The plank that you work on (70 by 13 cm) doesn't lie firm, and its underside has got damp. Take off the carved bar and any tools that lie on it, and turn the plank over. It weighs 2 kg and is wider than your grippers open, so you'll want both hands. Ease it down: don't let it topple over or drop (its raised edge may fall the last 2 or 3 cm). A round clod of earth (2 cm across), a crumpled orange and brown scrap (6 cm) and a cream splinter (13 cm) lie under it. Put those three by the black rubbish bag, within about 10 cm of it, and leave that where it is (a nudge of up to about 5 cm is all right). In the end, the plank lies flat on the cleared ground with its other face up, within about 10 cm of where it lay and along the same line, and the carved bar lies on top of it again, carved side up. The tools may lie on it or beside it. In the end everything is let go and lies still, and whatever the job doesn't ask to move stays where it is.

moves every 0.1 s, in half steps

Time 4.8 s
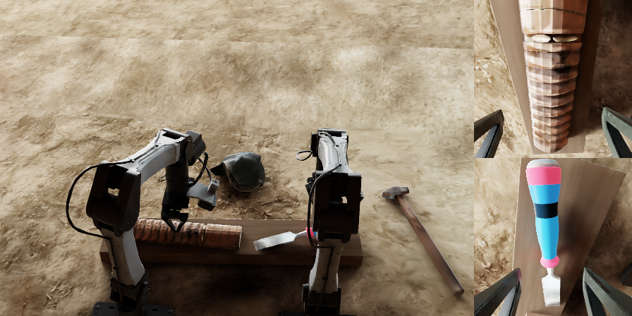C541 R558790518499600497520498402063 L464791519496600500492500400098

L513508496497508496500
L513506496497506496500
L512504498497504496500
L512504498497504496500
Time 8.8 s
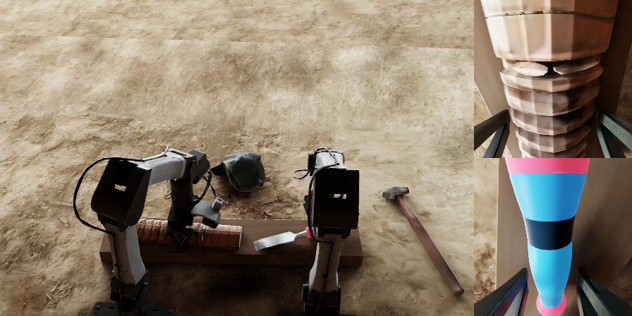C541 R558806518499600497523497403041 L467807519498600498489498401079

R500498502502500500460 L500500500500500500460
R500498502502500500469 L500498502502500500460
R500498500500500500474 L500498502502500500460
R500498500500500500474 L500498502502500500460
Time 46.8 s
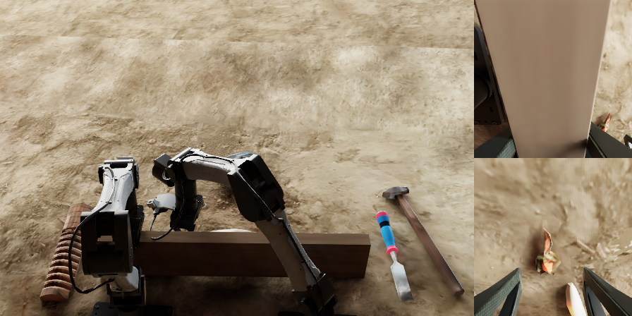C541 R468815529499600501520499598062 L435796499501600499503501600040

R516536486495500491500
R516536486495500491500
R516536486495500493500
R516536488495500493500
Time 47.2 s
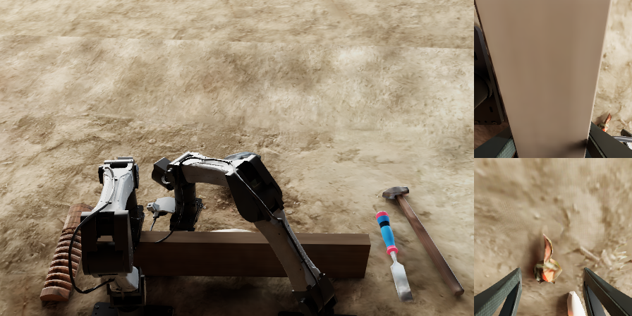C541 R467818529500600501520499598062 L435796499501600499503501600040

R518534486495500493500
R518528486495500493500
R518522486495500491500
R518518488495500493500
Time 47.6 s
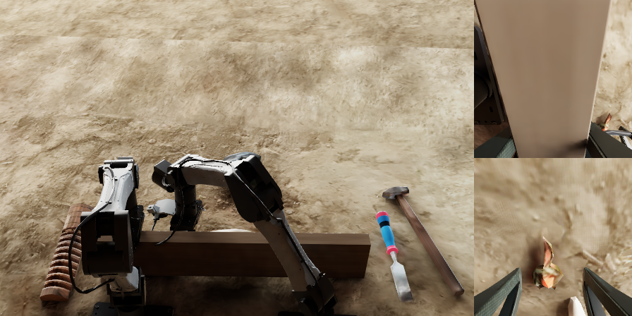C541 R467820529500600501520499598062 L435796499501600499503501600040

R518518488495500493500
R516516488495500493500
R516516488495500493500
R515514490495500493500
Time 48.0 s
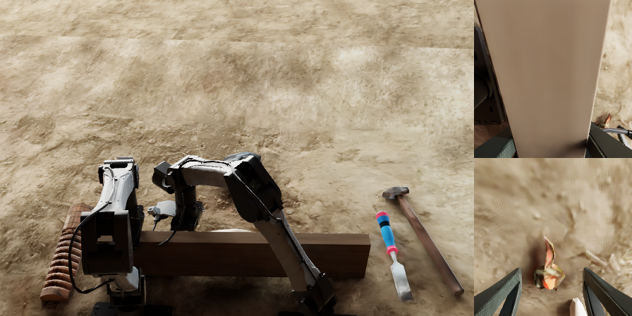C541 R468821528501600500520500598062 L435796499501600499503501600040

R513510492
R509506495
R506506497
R506506497
R506506497
R506506497
R506506497
R506506497
R506506497
R506506497
R506506497
R506506497498500498495
R506506497498500498495
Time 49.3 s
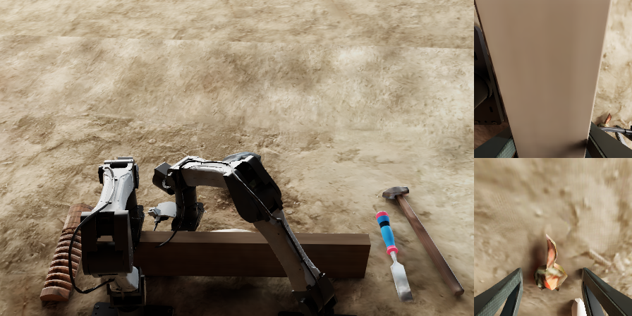C541 R468822528502600499520500598059 L435796499501600499503501600040

R504504499500500498490
R504504501500500498490
R504504501500500500490
R502504502500500500490
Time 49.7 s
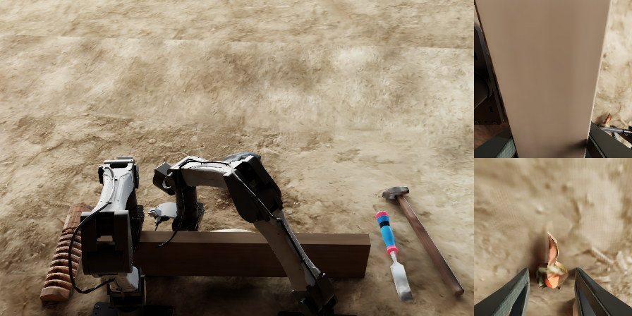C541 R469822528503600499520500598045 L435796499501600499503501600040

R500504500500500500490
R500504500500500500490
R500504500500500502490
R500504500500500500490
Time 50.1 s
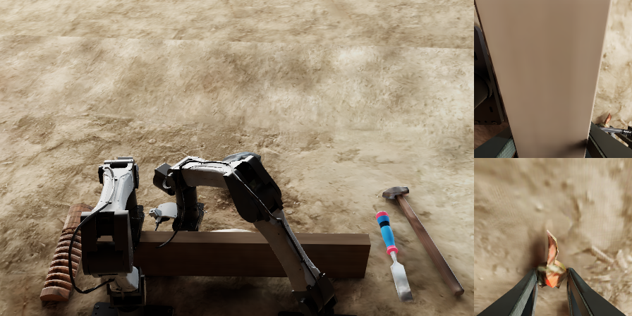C541 R469822528503600499520500598032 L435796499501600499503501600040

R500504500500500500490
R500504500500500500490
R500504500500500500495
R500502500500500500495
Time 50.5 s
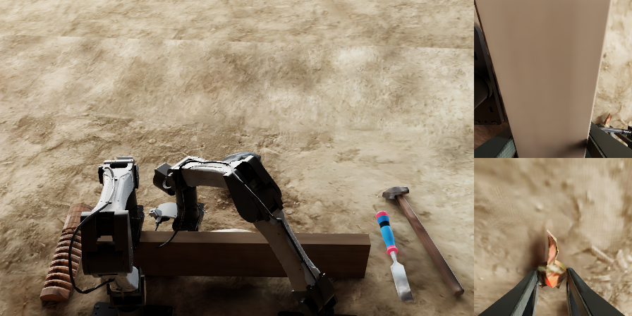C541 R469822528503600499520500598031 L435796499501600499503501600040

R500480500500500500495
R500458500500500500505
R496436501
R482416514507500509500
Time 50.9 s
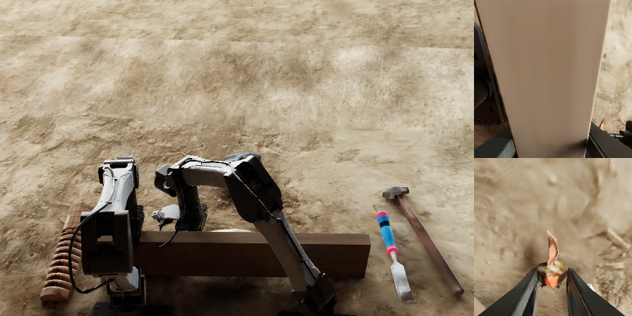C541 R473820525509599494520504598031 L435796499501600499503501600040

R471422525512500514500
R471436525512500516500
R475448521510500513500
R475450521510500513500
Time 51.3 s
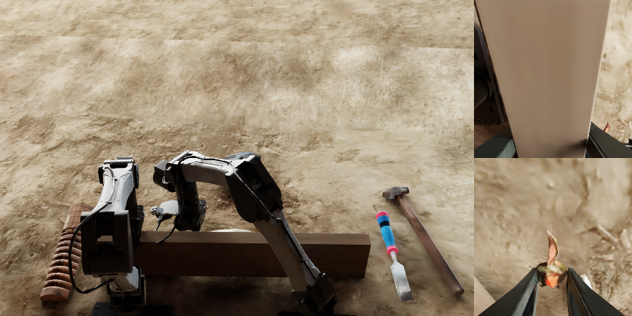C541 R472817525508599495520504598031 L435796499501600499503501600040

R475452521510500513500
R475452519510500513500
R482460514509500511500
R489470509507500509500
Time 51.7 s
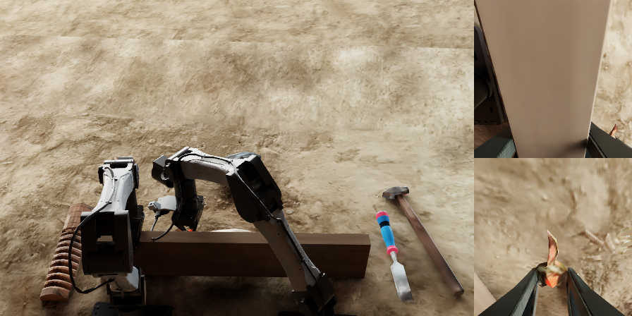C541 R470814527506600497520502598031 L435796499501600499503501600040

R493474507505500507500
R493474505505500507500
R494478503503500504500
R498486502
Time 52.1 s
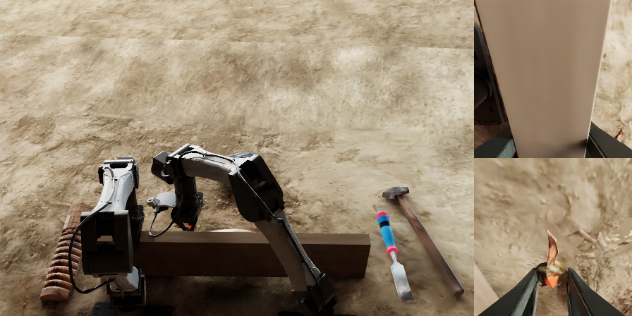C541 R469811528503600499520500598031 L435796499501600499503501600040

hold
R502504498
R502504498
R502504498
R502504498
R500504498
R500504498
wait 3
R511504522506502503500
R521506543509506505500
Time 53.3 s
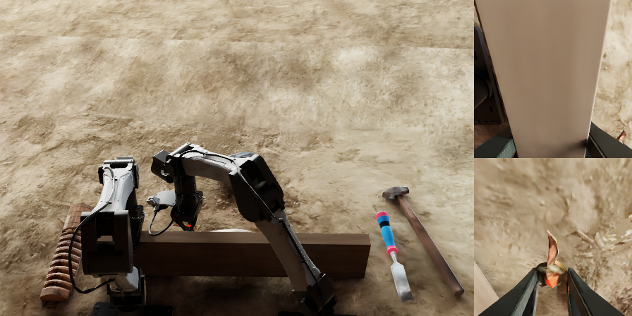C541 R469811528502600500520500598031 L435796499501600499503501600040

R535506561513508508500
R549506571515510508500
R553504573517508508500
R552504569517506506500
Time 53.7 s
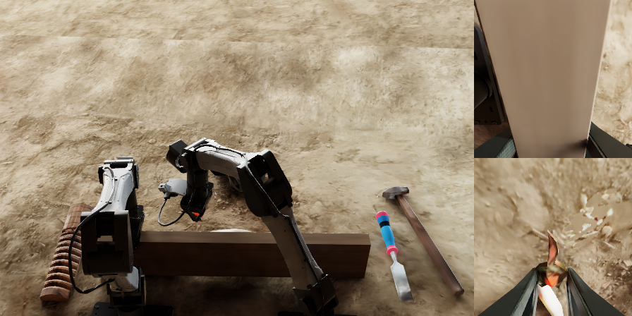C541 R474811542494599510528492596031 L435796499501600499503501600040

R550506567517506506500
R548508567517506506500
R550510567515506506500
R550508567515506506500
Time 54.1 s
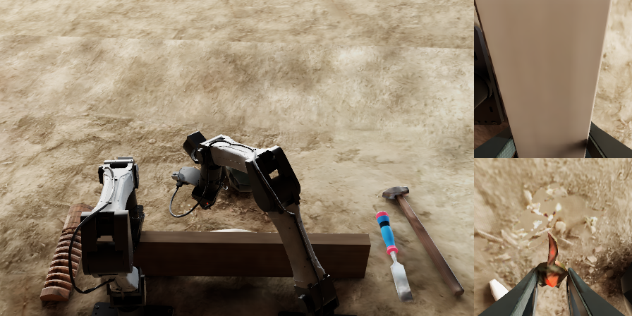C541 R480812555488597521534484593031 L435796499501600499503501600040

R546516564513506506500
R538522553511504505500
R529526538506502503500
R520540521
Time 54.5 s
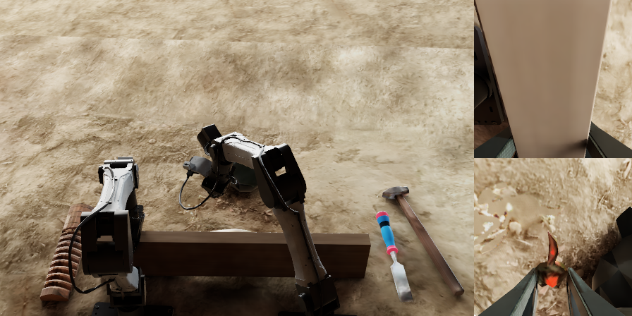C541 R486811565485594530540478589031 L435796499501600499503501600040

R510550513
R505556509494496497500
R505564507492496497500
R503558506494498497500
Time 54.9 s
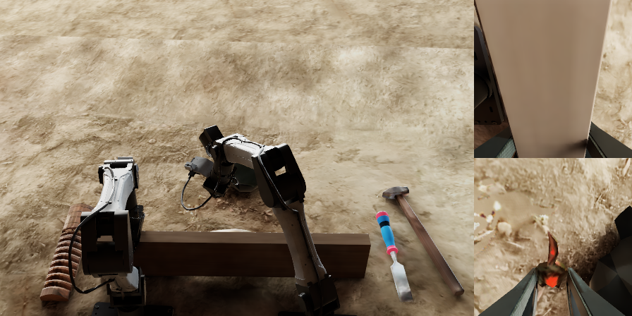C541 R486814567485594530539477589031 L435796499501600499503501600040

R501554506494498497500
R499552504494498497500
R499554504494498497500
R499552506
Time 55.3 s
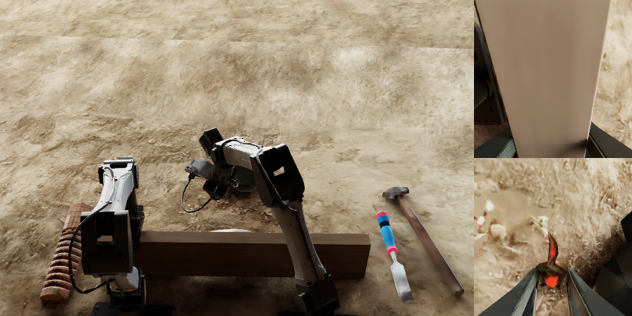C541 R486817568485594530539478589031 L435796499501600499503501600040

R499544504
R502540502
R502536502
R502534502
R502534500
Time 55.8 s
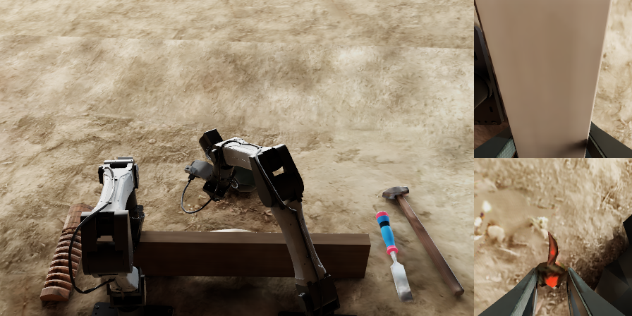C541 R486818569485594530539478589031 L435796499501600499503501600040

R502534502
R502530500
R500518500
R500510500
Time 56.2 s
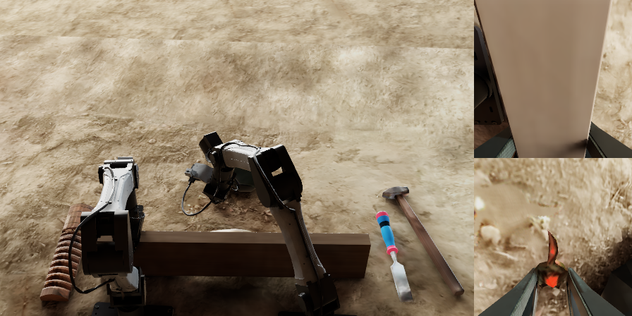C541 R486821569486595529538478590031 L435796499501600499503501600040

R500510500
R500508500
R500508498
R500506498
R502506498
R502506498
R502506498
R500506498
R502506498
R502506498
R502506498
R502504498
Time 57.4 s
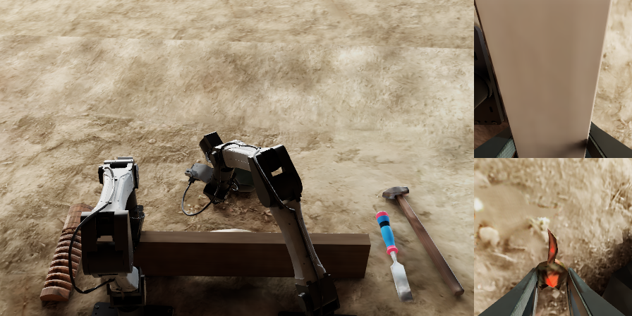C541 R486821569485595529538479590031 L435796499501600499503501600040

R500504498498500500520
R500502500498500500520
R497504496496498499512
R496506487
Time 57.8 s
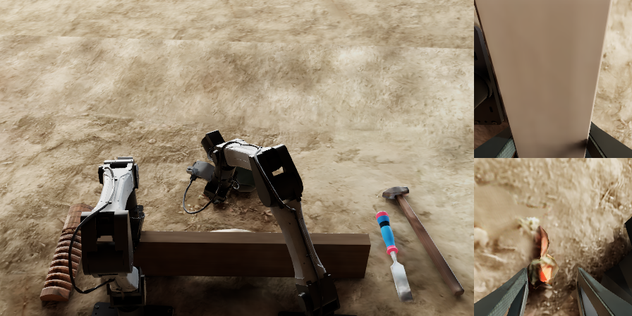C541 R487821571485594530539478589050 L435796499501600499503501600040

R500484482
R503462474
R513442459495494495500
R521422448493490493500
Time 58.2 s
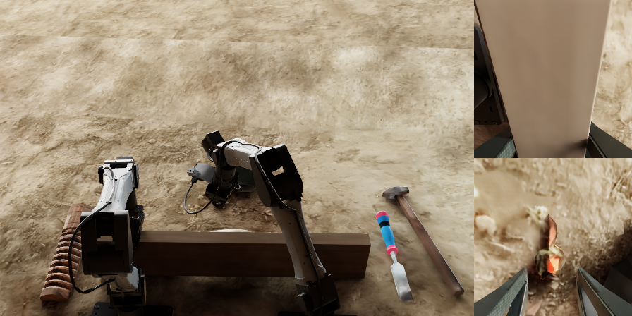C541 R489821567489596524538482591050 L435796499501600499503501600040

R526420437491484491500
R528416435493480491500
R531422433495476493500
R533432430493474493500
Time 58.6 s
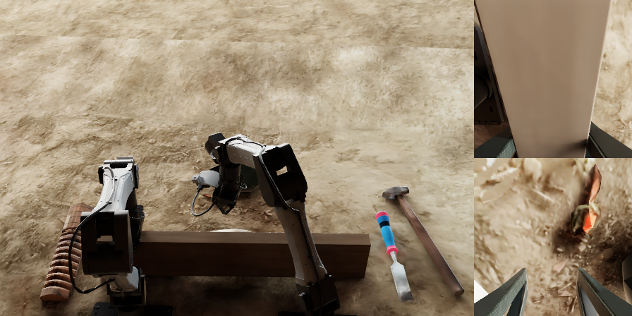C541 R495818555496599511529490595050 L435796499501600499503501600040

R536440426491472493500
R533444430491474493500
R522444450496480498500
R517446460500482500500
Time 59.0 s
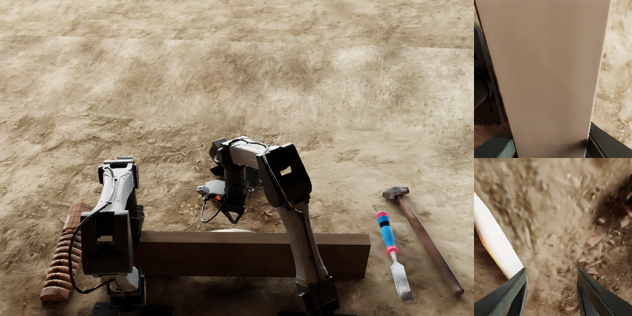C541 R501817545502600501518499598050 L435796499501600499503501600040

R517448462500484500500
R517448460498484500500
R514448466500486502500
R507450477504490502500
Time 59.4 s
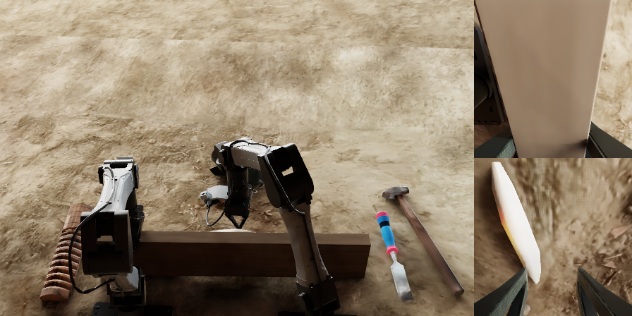C541 R504817540505600496512504599050 L435796499501600499503501600040

R505450478507494505500
R507450479507496505500
R507450479509496505500
R506450481509498507500
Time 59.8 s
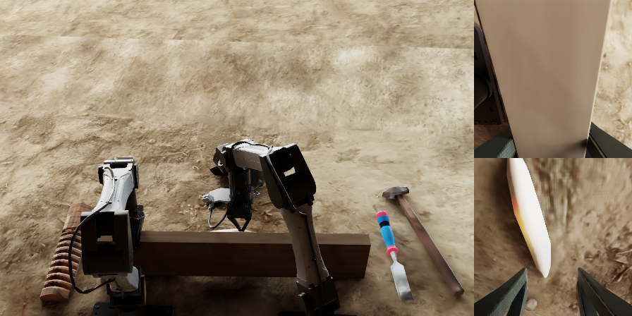C541 R506817537506600494510505599050 L435796499501600499503501600040

R506452481509498507500
R504454484511498507500
R499454490511498507500
R497454496511498507500
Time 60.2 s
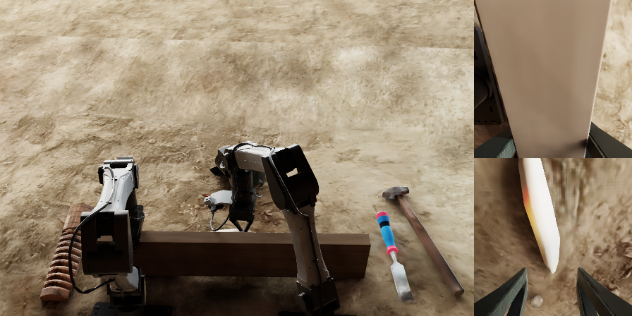C541 R507816535506600494510505599050 L435796499501600499503501600040

R496454498509498507500
R496456498509498507500
R496456498509498507500
R496460498509498505500
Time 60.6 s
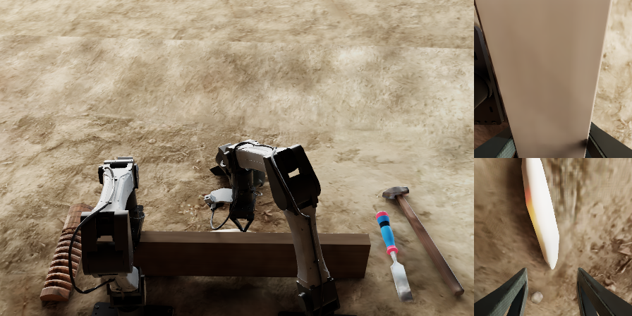C541 R507814535504600496510504599050 L435796499501600499503501600040

R496470498505498505500
R498484498
R500496498
hold
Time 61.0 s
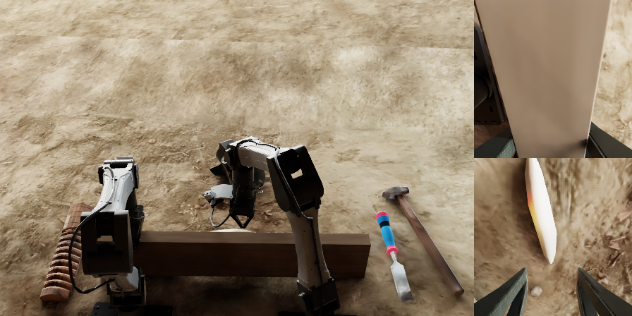C541 R506811535502600499509501600050 L435796499501600499503501600040

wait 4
R482508498502492500500
R464518495502482500500
R455530492500478498500
R453540492500478498500
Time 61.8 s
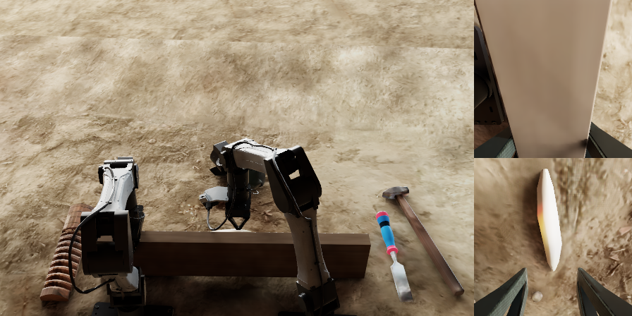C541 R502811534501600500502500600050 L435796499501600499503501600040

R462546495498484498500
R476550499497490496500
R486550498495494495500
R490550499495498495500
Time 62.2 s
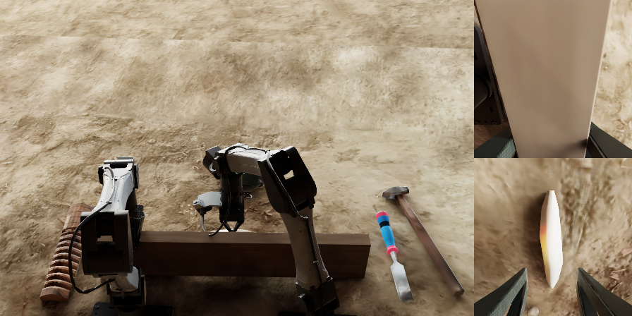C541 R498814534501600501497499600050 L435796499501600499503501600040

R492548497497498496500
R495544495497498496500
R497544494495500495500
R499546494495500495500
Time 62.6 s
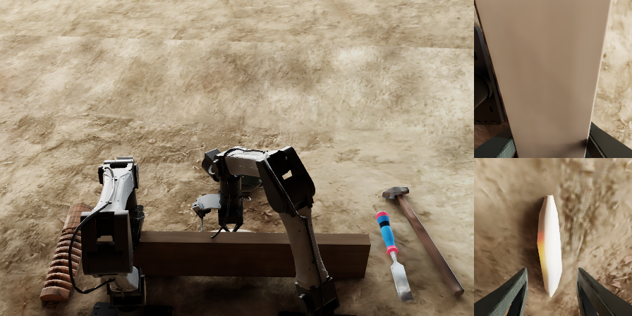C541 R497817534500600502496499600050 L435796499501600499503501600040

R499548494495500495500
R501542492495500495500
R501536494495500495500
R499532494495500495500
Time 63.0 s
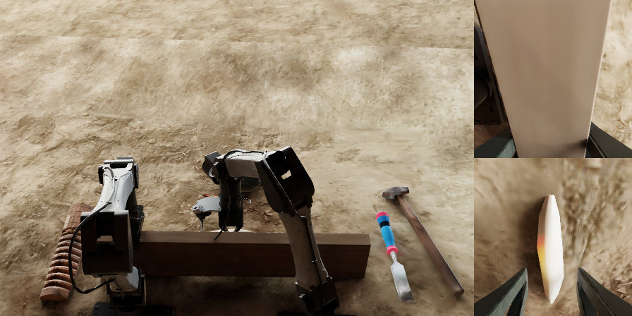C541 R497819534501600501496499600050 L435796499501600499503501600040

R499530496495500495500
R499530496495500495500
R499528496497500496500
R496522498
R498512498
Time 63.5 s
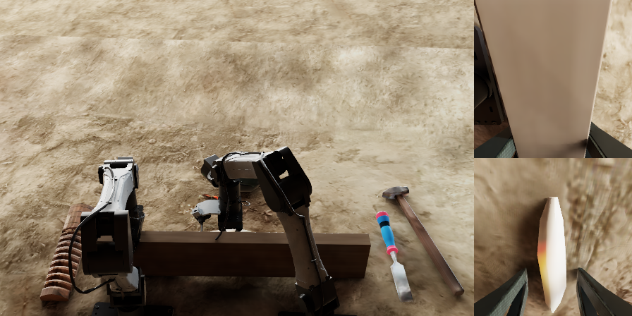C541 R497822533502600500495501600050 L435796499501600499503501600040

R500508498
R500508498
R500508498
R500508498
R500506498
R500506498
R502506498
R502506498
R500506498
R500506498
R500504498
R500502498
R502502498498500500495
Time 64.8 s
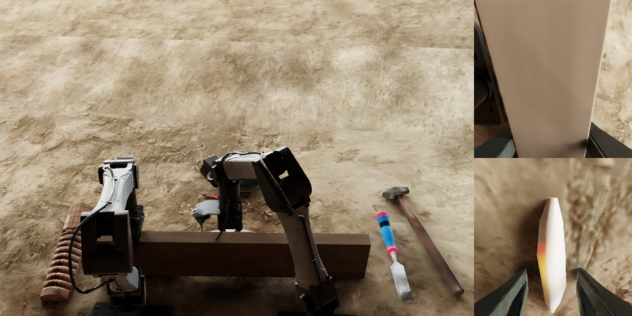C541 R497822534502600500495500600049 L435796499501600499503501600040

R500502498498500500495
R502502498498500500490
R502502498498500500490
R502502498498500500490
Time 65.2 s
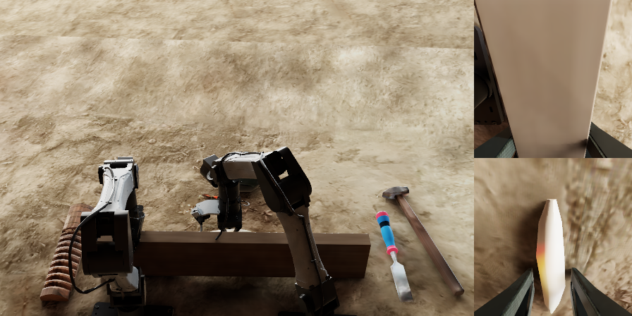C541 R497822534502600500495500600037 L435796499501600499503501600040

R502504496498500500490
R502502496498500500490
R502502496498500500490
R502504496498500498490
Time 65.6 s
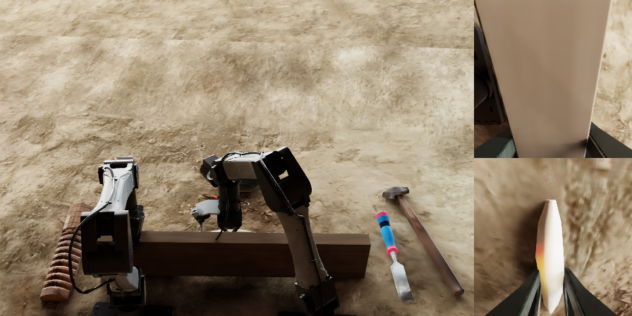C541 R497822534502600500495500600024 L435796499501600499503501600040

R502502496498500498490
R502502496498500500490
R502502496498500500495
R502502496498500500495
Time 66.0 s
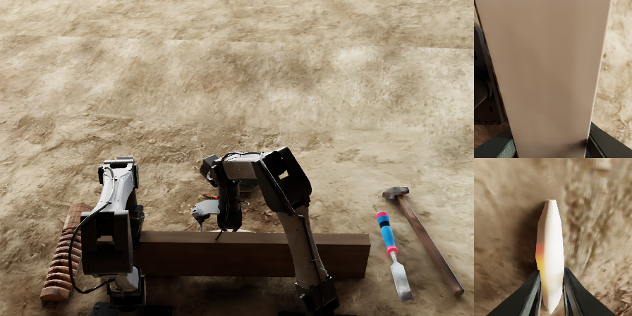C541 R497822534502600500495500600024 L435796499501600499503501600040

R502482496498500500495
R502460496498500500505
R500440500
R493420511
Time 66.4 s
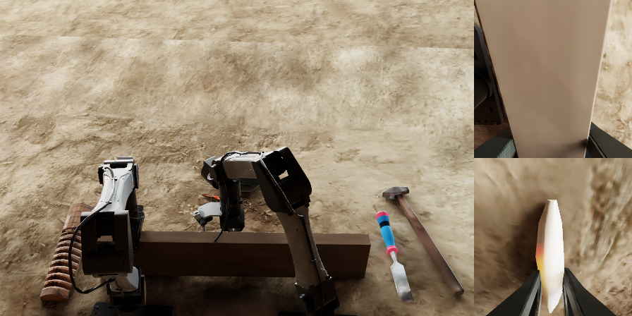C541 R499821530506600494495506600024 L435796499501600499503501600040

R480424528513500510500
R480436530515500510500
R483444526515500510500
R483448526513500510500
